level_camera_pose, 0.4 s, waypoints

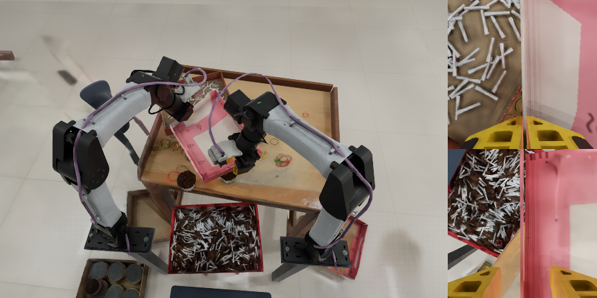R 27 698 371, -34 92 -18, -47 0 89, 35. L -127 704 572, 31 89 34, 73 0 -69, 2. Camera 881, 0 85 52, 100 0 0
R507675343466592482453500589035 L468676393531589534573500431002

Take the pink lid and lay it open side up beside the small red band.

R507676343468593484455500589034 L468676393531589533572500431000
